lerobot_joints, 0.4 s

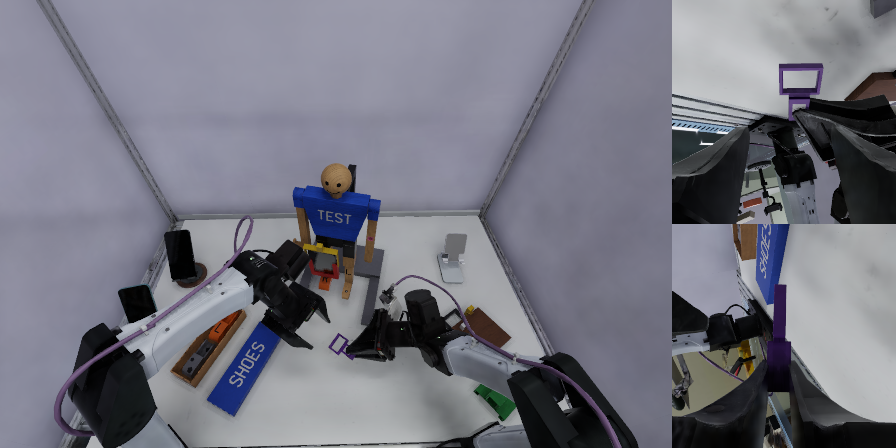R joints 22 82 29 14 -48 56, 217 -62 104, 21 89 -42, -5 -42 -91, 15. L joints -38 98 83 -62 14 -89, 240 26 157, 3 -33 -94, 77 -60 23, 60. Camera -79 -18 836, 69 -1 -72, -2 -100 0
{"right_j1.pos": 22.0, "right_j2.pos": 82.0, "right_j3.pos": 28.5, "right_j4.pos": 13.8, "right_j5.pos": -48.3, "right_j6.pos": 56.2, "right_grip.pos": 17, "left_j1.pos": -37.8, "left_j2.pos": 97.8, "left_j3.pos": 82.8, "left_j4.pos": -62.3, "left_j5.pos": 14.2, "left_j6.pos": -89.4, "left_grip.pos": 66}

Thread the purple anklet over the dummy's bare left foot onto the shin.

{"right_j1.pos": 24.1, "right_j2.pos": 83.7, "right_j3.pos": 28.4, "right_j4.pos": 21.1, "right_j5.pos": -52.2, "right_j6.pos": 61.0, "right_grip.pos": 0, "left_j1.pos": -38.1, "left_j2.pos": 99.2, "left_j3.pos": 84.1, "left_j4.pos": -63.8, "left_j5.pos": 16.0, "left_j6.pos": -91.7, "left_grip.pos": 66}
